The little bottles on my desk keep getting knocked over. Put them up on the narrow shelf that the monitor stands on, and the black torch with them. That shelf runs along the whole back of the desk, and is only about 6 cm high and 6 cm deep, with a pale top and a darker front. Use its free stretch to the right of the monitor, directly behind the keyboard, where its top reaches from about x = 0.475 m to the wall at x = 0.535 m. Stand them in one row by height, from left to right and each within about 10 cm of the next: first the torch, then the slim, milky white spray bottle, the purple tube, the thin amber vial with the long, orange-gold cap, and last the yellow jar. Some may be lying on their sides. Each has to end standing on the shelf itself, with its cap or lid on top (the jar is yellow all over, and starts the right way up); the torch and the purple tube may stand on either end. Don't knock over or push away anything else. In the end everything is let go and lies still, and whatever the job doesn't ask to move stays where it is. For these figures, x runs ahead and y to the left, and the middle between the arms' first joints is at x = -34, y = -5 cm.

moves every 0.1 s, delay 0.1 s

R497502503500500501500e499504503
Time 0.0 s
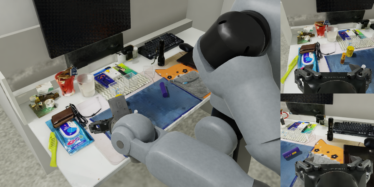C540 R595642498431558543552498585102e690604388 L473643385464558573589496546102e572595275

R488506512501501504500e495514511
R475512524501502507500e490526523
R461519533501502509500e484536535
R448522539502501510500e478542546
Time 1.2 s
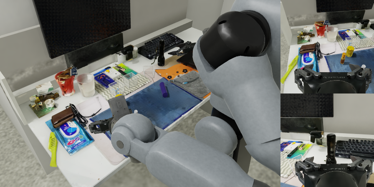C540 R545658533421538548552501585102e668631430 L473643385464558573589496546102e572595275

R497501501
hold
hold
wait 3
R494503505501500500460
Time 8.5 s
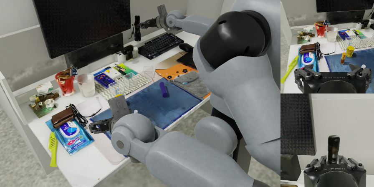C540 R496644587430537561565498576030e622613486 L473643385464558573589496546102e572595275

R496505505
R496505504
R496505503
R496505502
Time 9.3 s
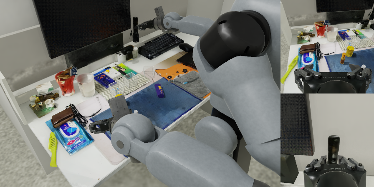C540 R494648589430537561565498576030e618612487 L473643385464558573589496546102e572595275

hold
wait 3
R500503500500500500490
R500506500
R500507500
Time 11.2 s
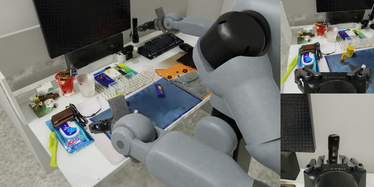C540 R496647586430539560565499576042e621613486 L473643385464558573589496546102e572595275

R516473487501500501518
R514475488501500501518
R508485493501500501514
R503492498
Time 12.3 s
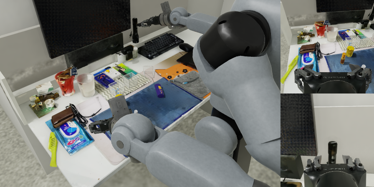C540 R501638582430537561565499576060e630615485 L473643385464558573589496546102e572595275

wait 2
R494502490501497499500e501500500
R479507462503489497500e505501498
R459517418504478495500e509503497
R448530372505468494500e514504495
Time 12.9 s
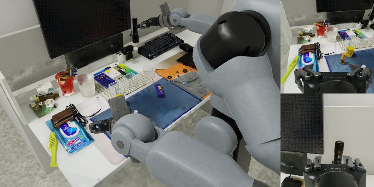C540 R491642561420538547548492587060e632615484 L473643385464558573589496546102e572595275

R452541332504460493500e517505494
R474530386501474495500e511503496
R488532371500472495500e512503495
R503539326500462494500e517502495
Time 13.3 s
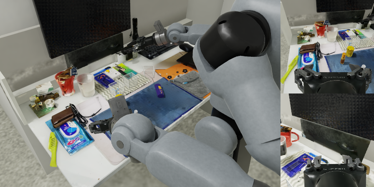C540 R482653517411542518513486598060e637616483 L473643385464558573589496546102e572595275

R505535359497471495500e512503495
R524528362495472495500e512502495
R544522343495466496500e515500496
R537519374495474496500e511502495
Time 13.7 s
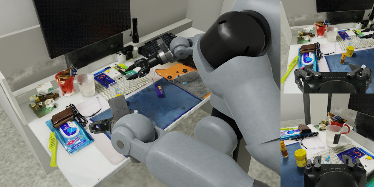C540 R491666451417548473465492593060e642617481 L473643385464558573589496546102e572595275

R541511400495479497500e509501496
R544504408495479498500e509499498
R542505415494482497500e507501497
R519501465498493499500e504500499
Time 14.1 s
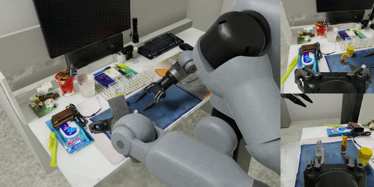C540 R507669415429548449442500581060e645617480 L473643385464558573589496546102e572595275

R505500493
R502501499
R501501498
R501501498
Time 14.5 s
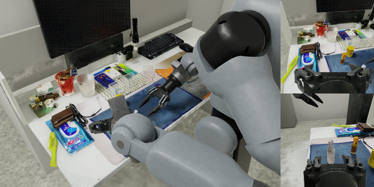C540 R508669414429548448441500581060e646617479 L473643385464558573589496546102e572595275

R501501498
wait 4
R494505496
R487510492
R483513489
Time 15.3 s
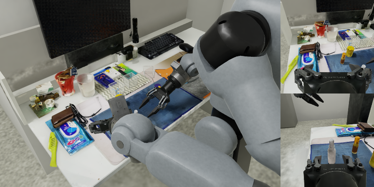C540 R505671412430548448441500580060e643619478 L473643385464558573589496546102e572595275

R482513490
R485511491
R487509493
R491506496
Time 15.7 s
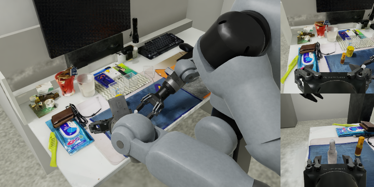C540 R500675408430548448441500580060e638622476 L473643385464558573589496546102e572595275

R493504498
R496502500500500500460
R498501500500500500460
R499500501500500500460
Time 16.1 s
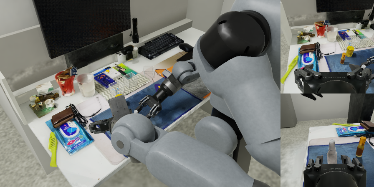C540 R499676408430548448441500580031e636623475 L473643385464558573589496546102e572595275

R500500500500500500469
R500500500500500500473
R500500500500500500473
R500500500500500500473
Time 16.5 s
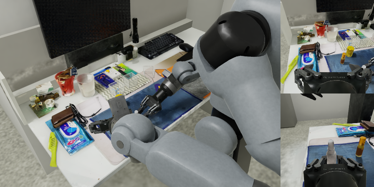C540 R499676408430548448441500580027e636623475 L473643385464558573589496546102e572595275

R500494500
R500487500
R499473503
R498463506
R498453511
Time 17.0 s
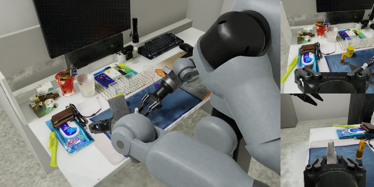C540 R499666408430549448441501580027e636621478 L473643385464558573589496546102e572595275

R500450513
R499455516
R499463515
R499480510e500488512
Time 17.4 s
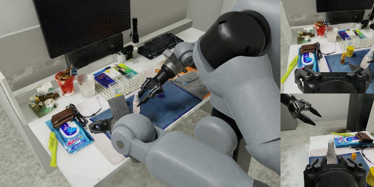C540 R499652413430549448440501580027e637617481 L473643385464558573589496546102e572595275

R499491505e499492509
hold
hold
hold
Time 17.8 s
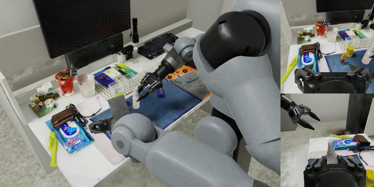C540 R499650414430548448440500580027e637615484 L473643385464558573589496546102e572595275

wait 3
R497502510500502500490e501498501
R488506537500509499490e502493506
R477512578501519497490e504486512
R471514620502527497490e506479518
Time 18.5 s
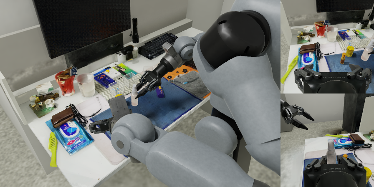C540 R493652433423550460455502589027e638611487 L473643385464558573589496546102e572595275

R474509656503534497490e508473521
R486505607503523498490e506482513
R495498621503526499490e507480513
R506490660501536500490e510474516
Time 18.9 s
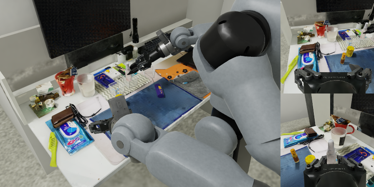C540 R487653484415552494495502600027e641603493 L473643385464558573589496546102e572595275

R510492633503528499490e509478512
R523483632503529501490e509479511
R540474652501537502490e510475511
R538478624503527501490e510480509
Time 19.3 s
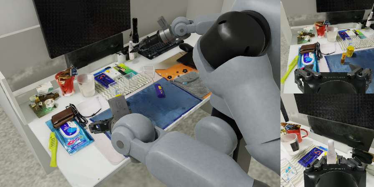C540 R495648536420552530535500594027e644596497 L473643385464558573589496546102e572595275

R543474606502524502490e509482507
R553474605500528503490e508482506
R564467613502530502490e510480506
R543478567501518502490e507488503
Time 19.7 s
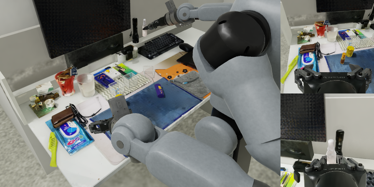C540 R517636580436549560568500573027e647588500 L473643385464558573589496546102e572595275

R515491524500506501490e502496501
R503498506
R500498502
R500498501
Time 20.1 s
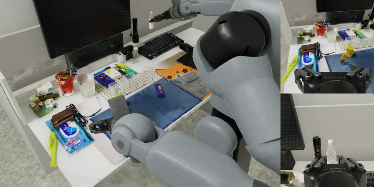C540 R519635584438549562571500571027e649586500 L473643385464558573589496546102e572595275

hold
hold
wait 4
R494503507
R487505514
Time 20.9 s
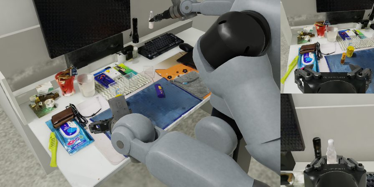C540 R518635586438548561571501571027e645587501 L473643385464558573589496546102e572595275

R482508517
R482511517
R484514517
R485515517
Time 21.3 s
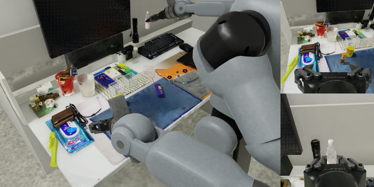C540 R512639591438548561570501571027e638588501 L473643385464558573589496546102e572595275

R487518515
R488521513
R490523511
R491525509
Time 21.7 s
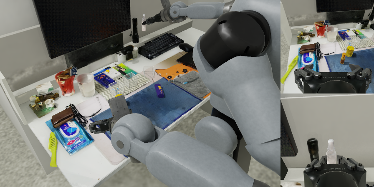C540 R507646597438548561570501571027e629591501 L473643385464558573589496546102e572595275

R494526507
R495527506
R497526504
R499525502
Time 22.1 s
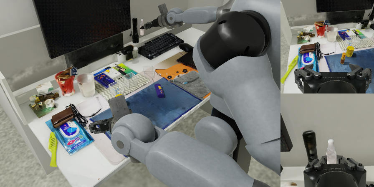C540 R505655599438548561571501571027e622593500 L473643385464558573589496546102e572595275

R500519500
R500515499
R498509499
R498507499
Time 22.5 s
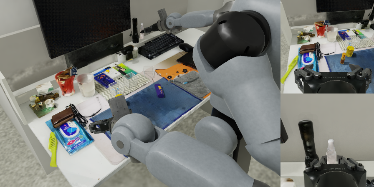C540 R505661600438549562571501571027e619595499 L473643385464558573589496546102e572595275

R499504499501500500514
R499503499501500500513
R499502498500500500512
R498501498
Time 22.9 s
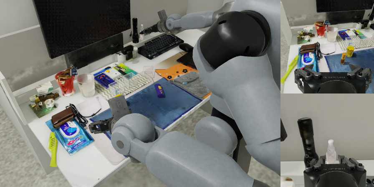C540 R505662600438548562571501570039e618596499 L473643385464558573589496546102e572595275

R499501498
R499501498
R499501499
R503495495
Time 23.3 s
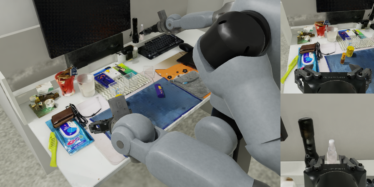C540 R505662599438548562571501570039e621595499 L473643385464558573589496546102e572595275

R507489491
R513477482500500500529
R516468475499500500529
R512461466495501499521
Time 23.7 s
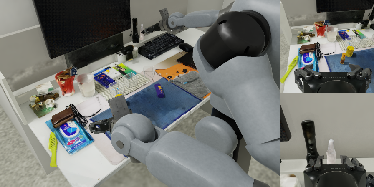C540 R510656594440550562572500569063e629594500 L473643385464558573589496546102e572595275

R509459462492503497505
R503456460492503497500
R502455460492503497500
R502457460492503497500
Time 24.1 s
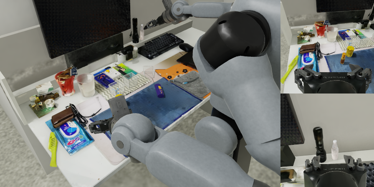C540 R515642579447562558577505564068e639589501 L473643385464558573589496546102e572595275

R502457461492503497500e506477508
R502458461492504497500e502473510
R503457463493504496500
R500464466493502497500
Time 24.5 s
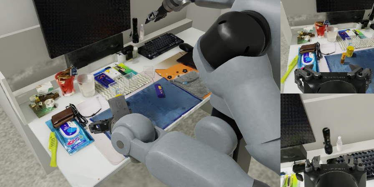C540 R517628563455572553581508558068e640581504 L473643385464558573589496546102e572595275

R498468472494502498500e494478507
R498481485497501499500e497481506
R499490497
R503500502
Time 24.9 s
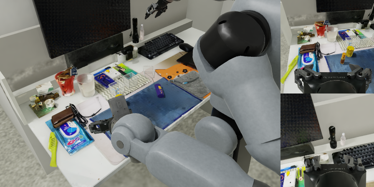C540 R516620555457576549582510556068e638576506 L473643385464558573589496546102e572595275

R502500502
R501499502
hold
hold
